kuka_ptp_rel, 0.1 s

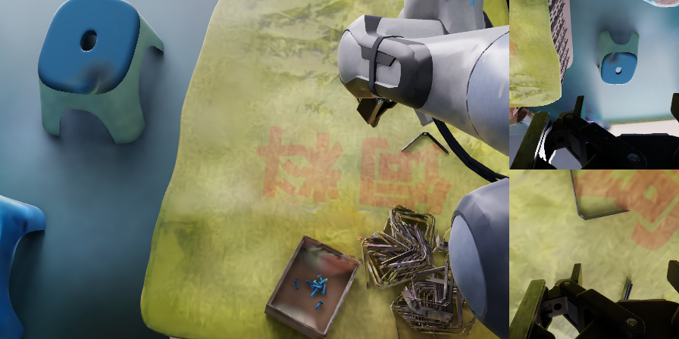R joints 24 32 -14 -109 13 140 -34, 621 -188 44, 0 2 -100, -58 82 1, 88. L joints 4 -63 7 -158 2 125 8, 349 361 394, 48 -1 -88, 1 100 -1, 88. Camera 70 3 950, 43 3 -90, 7 -100 0

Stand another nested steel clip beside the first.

R: PTP_REL {A1 -0.78, A2 1.79, A3 1.33, A4 3.24, A5 -1.39, A6 -1.29, A7 -4.57}
R: GRIP(88.0)
